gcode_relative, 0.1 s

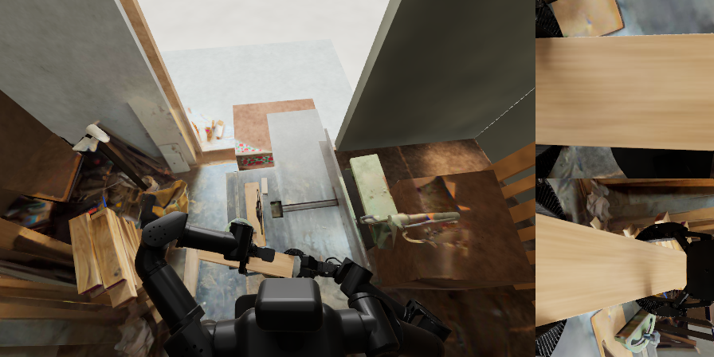R 236 -24 54, 23 81 -54, 96 -27 0, 98. L 281 133 44, -1 0 -100, -96 27 1, 98. Camera 65 43 1181, 49 -3 -87, -8 -100 -1

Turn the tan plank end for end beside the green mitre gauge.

T1 G91 G1 X-4.8 Y1.6 Z8.1 A-0.2 B-0.2 C-2.0 S56.8
T2 G91 G1 X0.9 Y-0.3 Z7.9 A0.0 B-0.2 C-2.0 S56.3
